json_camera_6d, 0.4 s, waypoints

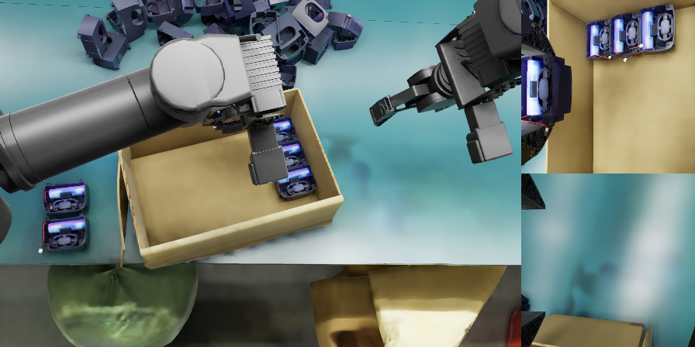R 239 -99 778, -13 19 97, -95 24 -18, 107. L -45 -103 769, -18 4 98, -95 24 -18, 75. Camera 850, 8 -38 -92
{"right": {"position": [0.239, -0.099, 0.778], "rotation": [0.270, 0.951, -0.151, -0.954, 0.242, -0.179], "gripper": 0.107}, "left": {"position": [-0.045, -0.103, 0.769], "rotation": [0.243, 0.970, 0.009, -0.953, 0.240, -0.183], "gripper": 0.075}}

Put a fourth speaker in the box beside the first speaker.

{"right": {"position": [0.239, -0.099, 0.777], "rotation": [0.270, 0.951, -0.151, -0.954, 0.242, -0.179], "gripper": 0.108}, "left": {"position": [-0.054, -0.073, 0.853], "rotation": [0.246, 0.969, 0.010, -0.952, 0.243, -0.185], "gripper": 0.040}}
